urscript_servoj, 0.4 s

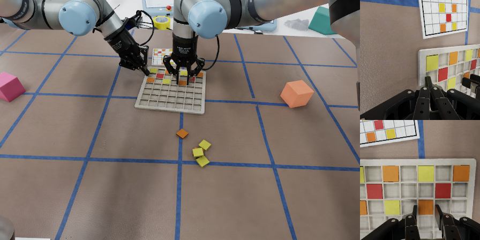R joints 110 -48 81 -124 -90 24, 629 -4 20, 0 0 -100, -7 -100 0, 32. L joints -87 -130 -89 -54 58 8, 670 129 20, -4 -54 -84, -7 -83 55, 0. Camera 14 7 500, 67 -1 -75, 3 -100 3
servoj([1.9130, -0.8438, 1.4153, -2.1664, -1.5702, 0.4190]) # right
rq_move(160) # right
servoj([-1.5249, -2.2727, -1.5599, -0.9393, 1.0046, 0.1476]) # left
rq_move(255) # left

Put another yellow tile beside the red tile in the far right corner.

servoj([1.9238, -0.9260, 1.4693, -2.1203, -1.5768, 0.4153]) # right
servoj([-1.5247, -2.2747, -1.5599, -0.9427, 1.0074, 0.1476]) # left
